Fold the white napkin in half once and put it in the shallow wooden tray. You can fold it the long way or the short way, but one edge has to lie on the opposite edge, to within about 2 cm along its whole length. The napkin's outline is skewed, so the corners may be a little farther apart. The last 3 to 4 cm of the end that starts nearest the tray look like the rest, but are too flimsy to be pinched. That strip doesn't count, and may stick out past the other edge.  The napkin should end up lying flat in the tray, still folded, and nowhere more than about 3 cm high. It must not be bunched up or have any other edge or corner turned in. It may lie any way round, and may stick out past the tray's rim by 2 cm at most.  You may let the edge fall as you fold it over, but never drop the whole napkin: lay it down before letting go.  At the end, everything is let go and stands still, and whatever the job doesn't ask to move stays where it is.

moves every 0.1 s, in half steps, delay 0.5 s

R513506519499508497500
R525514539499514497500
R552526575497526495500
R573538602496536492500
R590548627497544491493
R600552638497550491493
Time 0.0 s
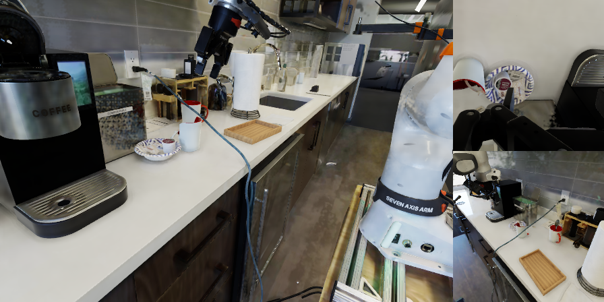C524 R487528418470595490462478410088e612442370

R600554642497552489492
R600556642497554489500
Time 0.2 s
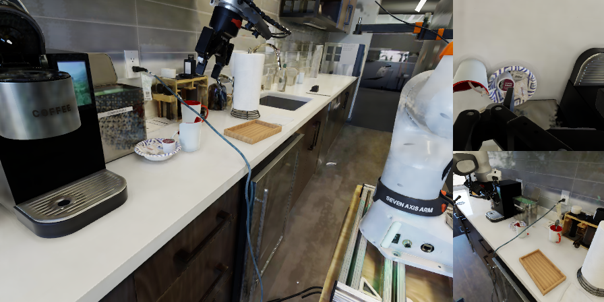C524 R489529421470595490458477412088e612442370

R598556642497554489495
R596556641497554489500
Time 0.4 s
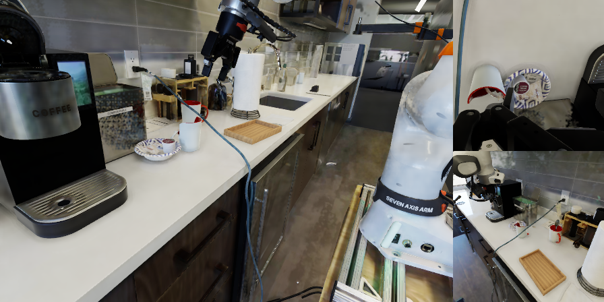C524 R495532430471595491449476417086e612442371

R596556643497554489495
R595554647498554487500
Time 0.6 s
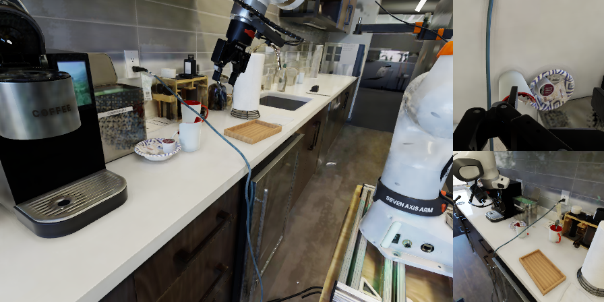C524 R503535441472596493438476425080e611442371

R591552652498554487495
R590550654498552487500
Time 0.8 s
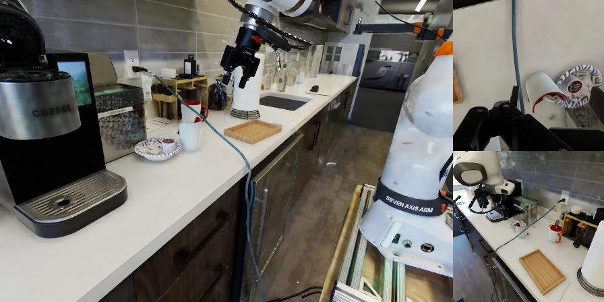C524 R510539452474596495428477435077e609442373

R590552656496552486495
R591552658496554486500
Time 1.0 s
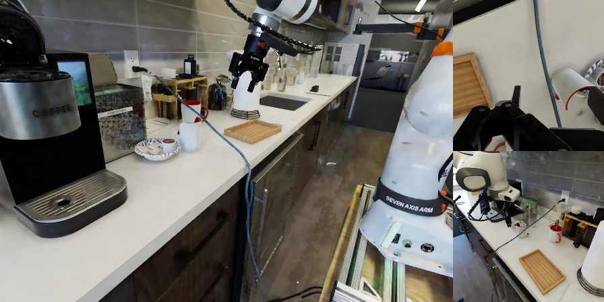C524 R518544462475597497419478446074e607442376

R591552660496554486495
R591554660496554486500
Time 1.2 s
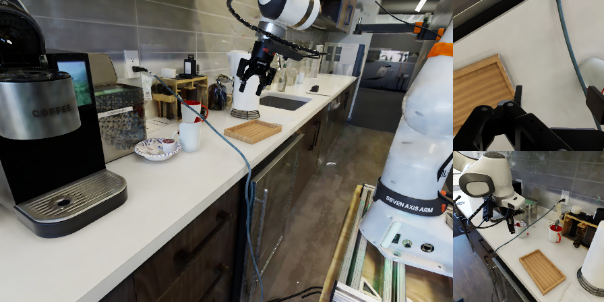C524 R526547472478597499412479458071e604442379

R589554660495554488495
R587554657493554489500
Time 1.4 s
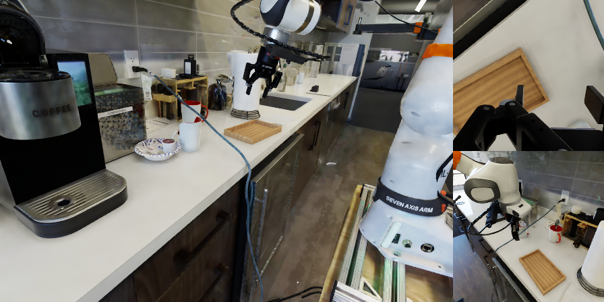C524 R533551483480598501406481470068e601443384

R585554656492554491495
R586554655490554491500
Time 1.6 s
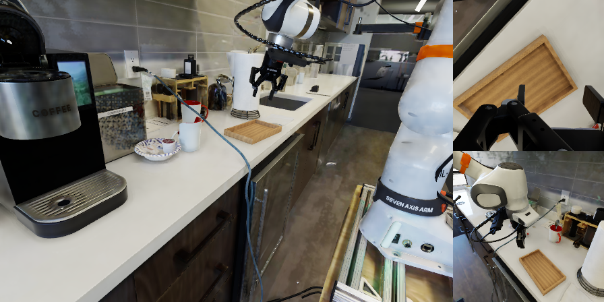C524 R541555494483599502403484484066e597445390

R586556655490554491495
R585556656490554491500
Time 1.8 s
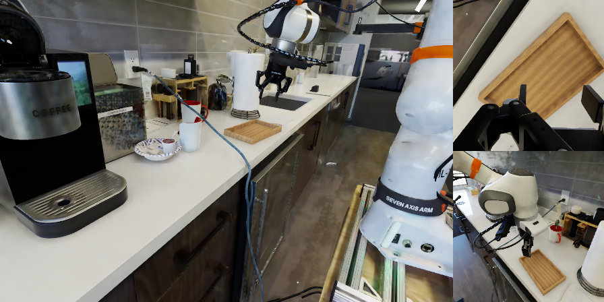C524 R549558505487599504401487497063e592447397

R578552646490550491495
R572550638490546491500
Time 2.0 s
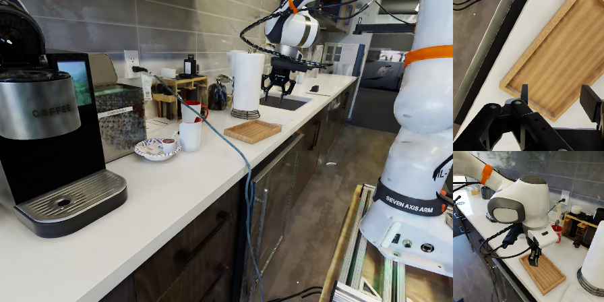C524 R556562516490599505401489511060e589451404

R556542616492538493500
R544534600494532494500
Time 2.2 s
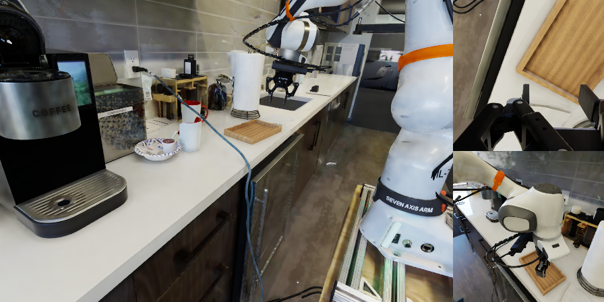C524 R564566526493600504403492525057e585457412

R531526577495524496500
R520518558496518499500
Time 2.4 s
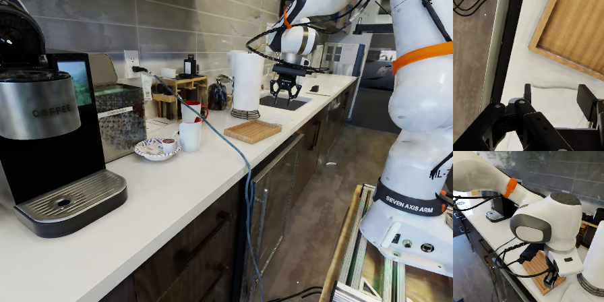C524 R571570536496600503407495537054e583463421

R509508538496512499500
R504502522497508501500
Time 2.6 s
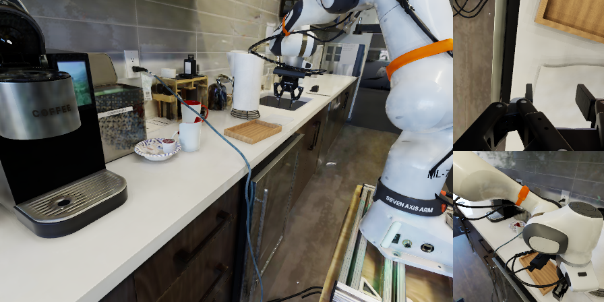C524 R577573545498600502412497547052e582471428

R498498512
R498498506
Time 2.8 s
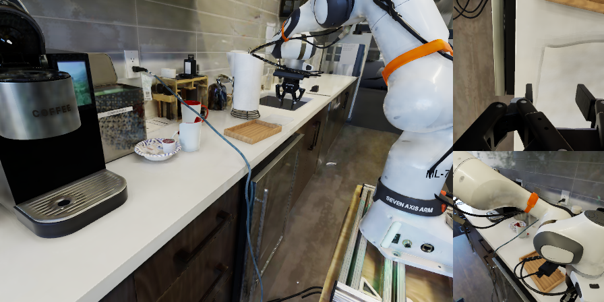C524 R580576551500600501415499553052e583477433

hold
hold
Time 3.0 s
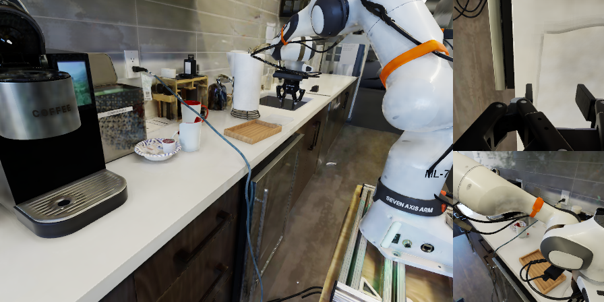C524 R581577554501600501417500555052e583480436

hold
hold
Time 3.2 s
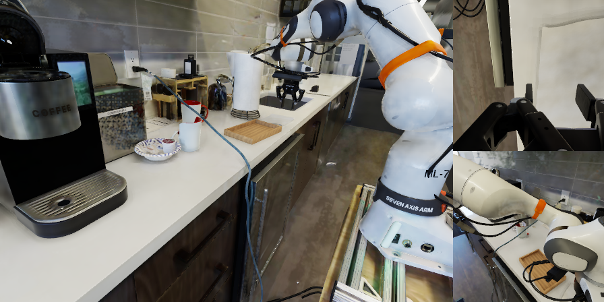C524 R581577555501600501417500556052e583482437

hold
hold
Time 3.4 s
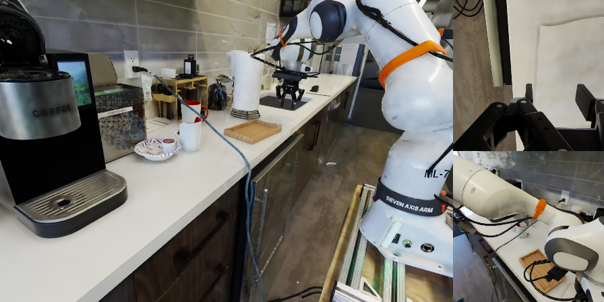C524 R581577556501600502417500556052e583482437

hold
hold
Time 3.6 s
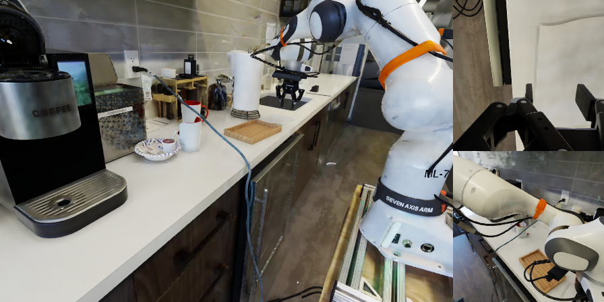C524 R581577556501600501417500556052e583482437

hold
hold
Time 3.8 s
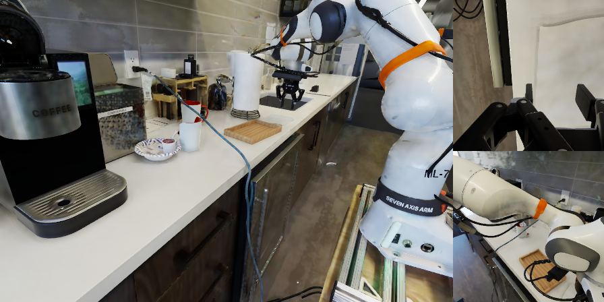C524 R581577556500600500418500557052e583483437

hold
R511526512
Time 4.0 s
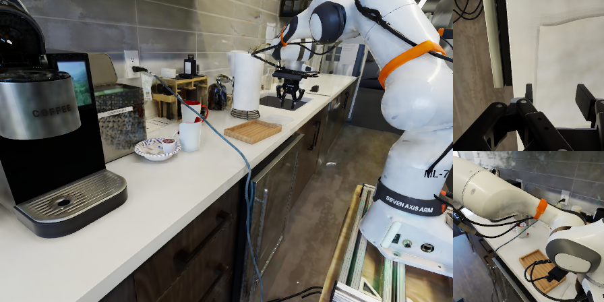C524 R581577556500600500418500557052e583483438

R523554526
R528574532
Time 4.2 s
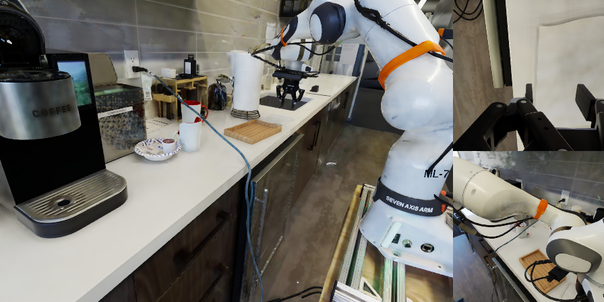C524 R581577556500600500418500557052e583483438

R525584533
R513578527
R501568523504494501500
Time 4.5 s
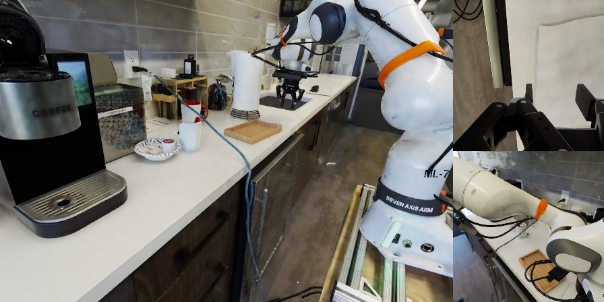C524 R581577556500600500418500557052e583484438

R493550521504494501500
R492538519506494502500
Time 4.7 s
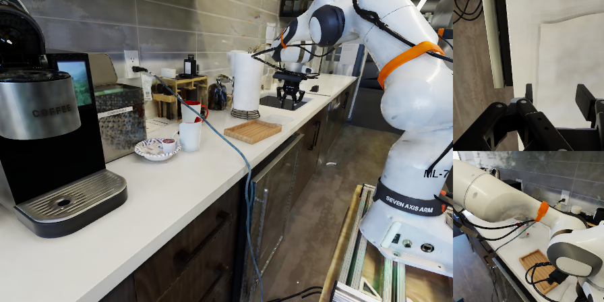C524 R584581557500600499419501559052e584487440

R495526517506494502500
R496518513505496504500
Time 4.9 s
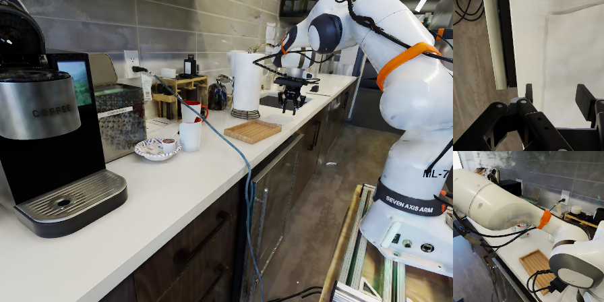C524 R586588558501600498419502559052e585491442

R496510513505496504500
R496506513505496504500
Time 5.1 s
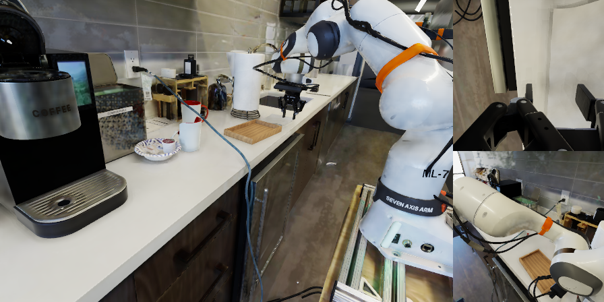C524 R586592558501600497419502559052e585493443

R496502511505496504500
R496502511505494504500
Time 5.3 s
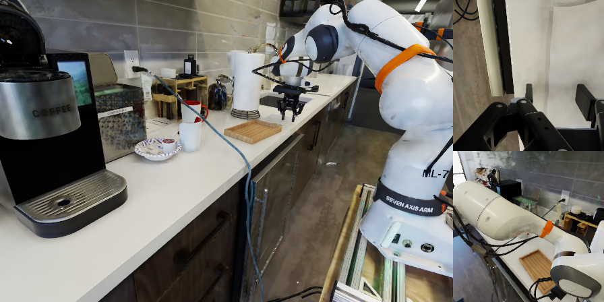C524 R586595559502600497419503559052e584496444

R496502511505494504500
R496502511506494502500
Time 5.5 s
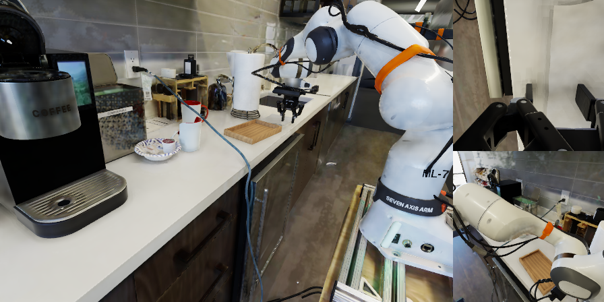C524 R586596559501600497419503559052e584496444

R495502509506496502500
R495504509506496502500
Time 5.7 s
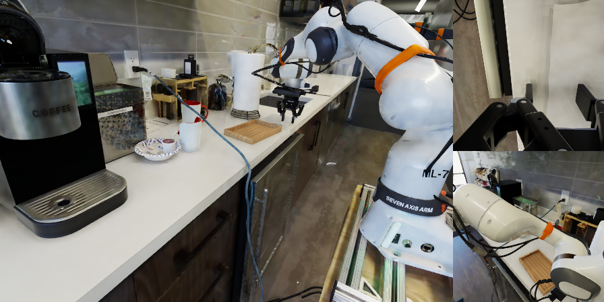C524 R586596559501600497419503559052e585497445

R495504509504496501500
R496504507503496503500
R496504507504496501500
R496502507503496503500
R496502507503496503500
R496502507503496503500
R496502507503496503500
R496502507503496503500
R498502508504496501500
R500502506
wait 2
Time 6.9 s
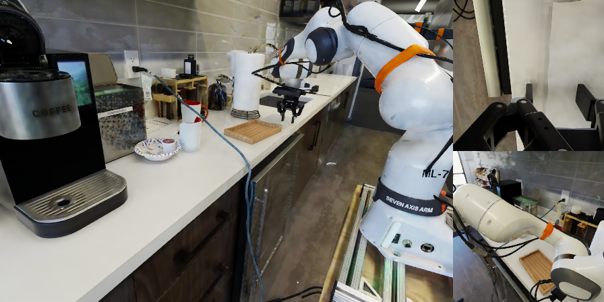C524 R586596559501600498419502559052e585497445

hold
hold
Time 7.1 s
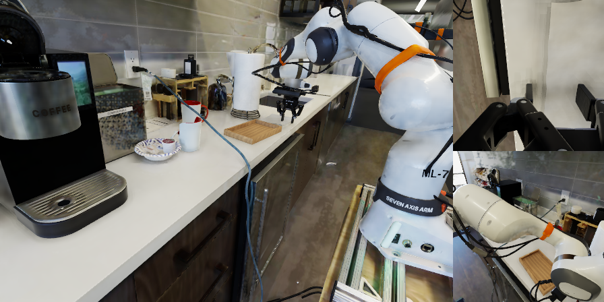C524 R585597560500600499419501558052e585497445

hold
hold
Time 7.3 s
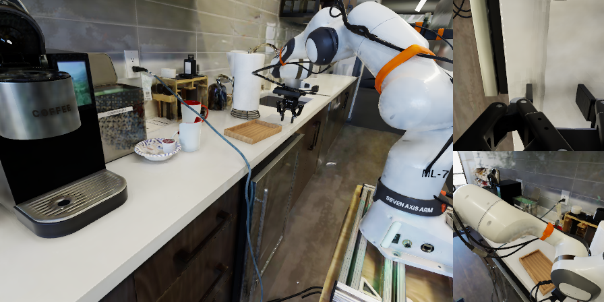C524 R585597560500600499418501558052e585497445

hold
hold
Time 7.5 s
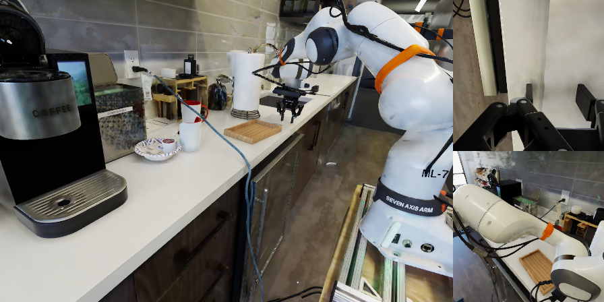C524 R585597561500600499418500557052e585497445

R501500496500500500460
R501500496500500500460
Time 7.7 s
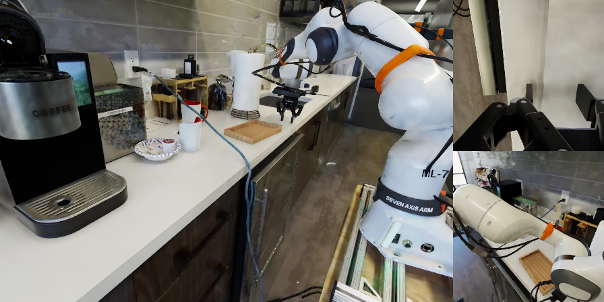C524 R585597561500600500418500557052e585497445

R501500496500500500460
R502502492498500499462
R503502490498500499471
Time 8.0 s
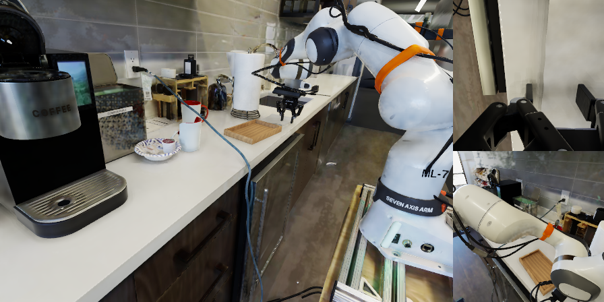C524 R585597561500600500418500557052e585497445

R503504490498500499480
R501504490498500499490
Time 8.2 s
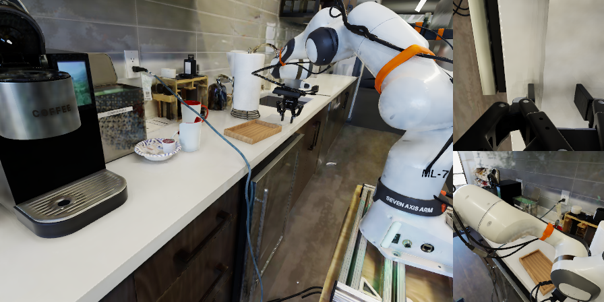C524 R585596561500600500418500557039e585497445

R499504489498500499491
R499504489498500499491
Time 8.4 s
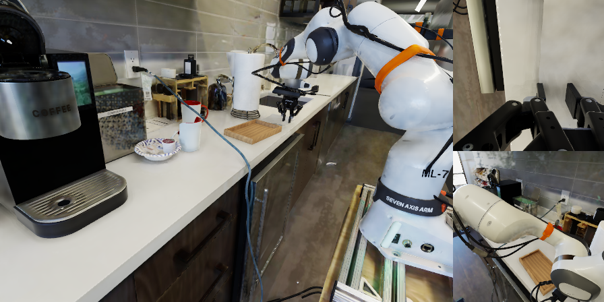C524 R585596562500600501418499557020e585497445

R501504490498500499491
R499504489
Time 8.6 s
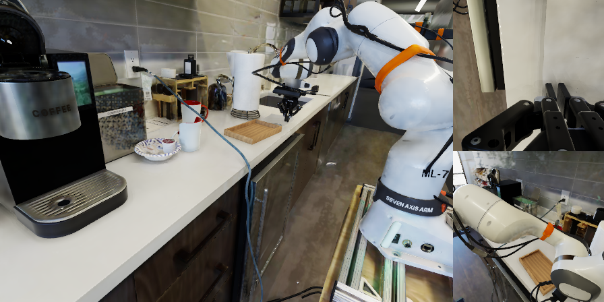C524 R585596562500600501418499557009e585497445

R499504489
R499504489
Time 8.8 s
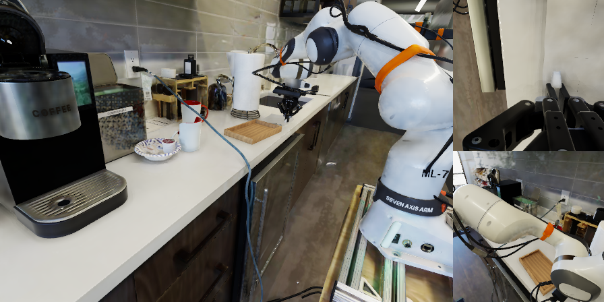C524 R585596562500600501418499557009e585497445

R499504489
R499482491
R496458492
R496418492
R496378492
R497348489
R500334487
R493340469497504497491
R482352450497506497491
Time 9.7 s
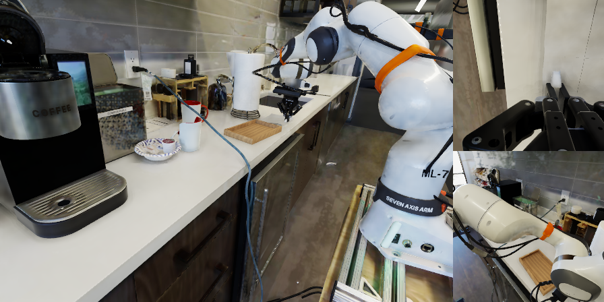C524 R585594562500600501418499557009e585495444

R462386419495512496491
R445416389495516496491
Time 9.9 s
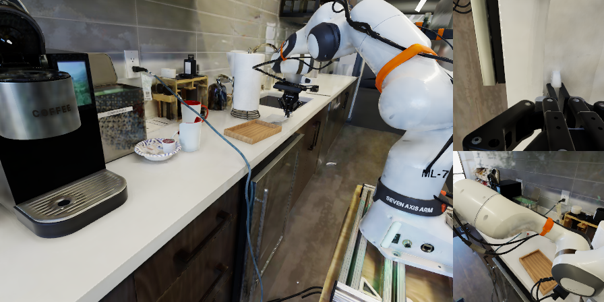C524 R584585562499600501417498556009e586492443

R445446380495518496491
R450462384495516496491
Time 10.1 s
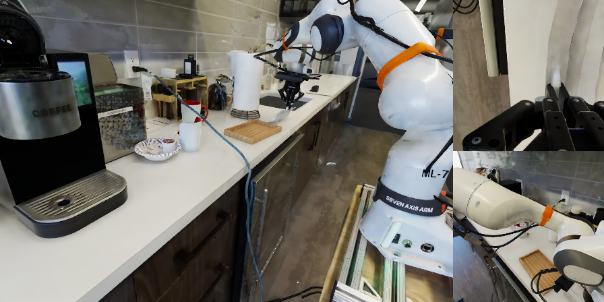C524 R584573562498600502417498556009e587487441

R470472407499514497491
R487478429501514498491
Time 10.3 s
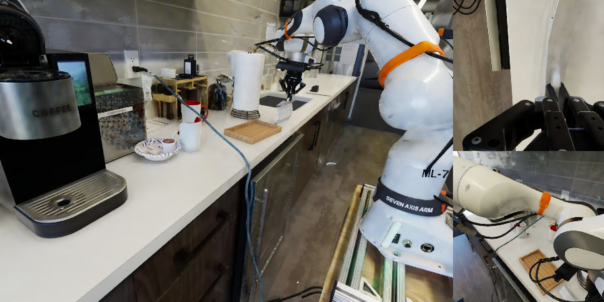C524 R582564559498600502418497557009e586481437

R502482454501512498491
R508484473503510499491
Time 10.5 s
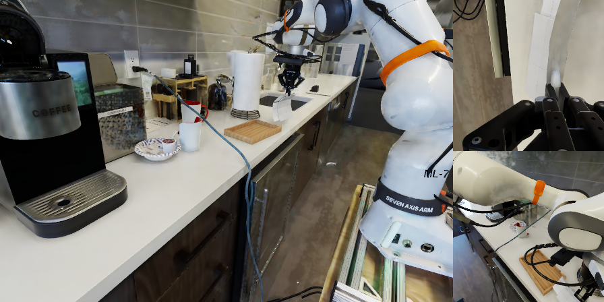C524 R577559552499600501419499559009e584475432

R512484487503508499491
R513484493503506497491
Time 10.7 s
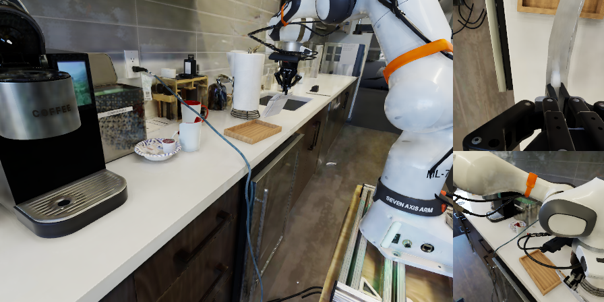C524 R572558545500600499420500560009e582470427

R509484497503506497491
R509482499503506497491
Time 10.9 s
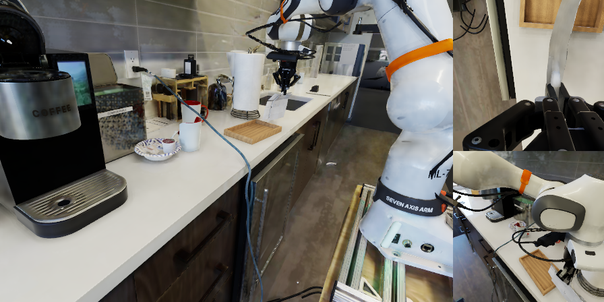C524 R571557541499600499421500562009e582467424

R507482498503506497491
R506482500503506497491
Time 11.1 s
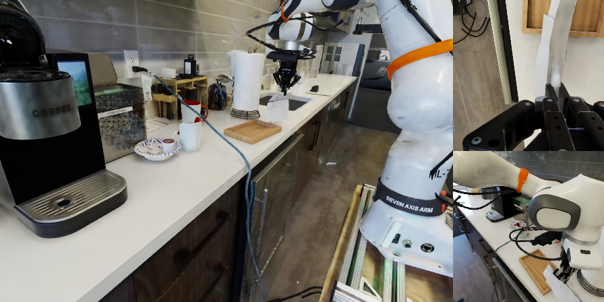C524 R571557540499600499422500562009e582466423

R506482500503506497491
R508482500503506497491
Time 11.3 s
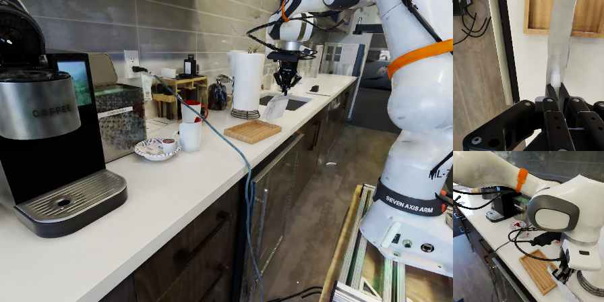C524 R571558539499600498422500562009e582465423

R508482500503506497491
R508482500503506497491
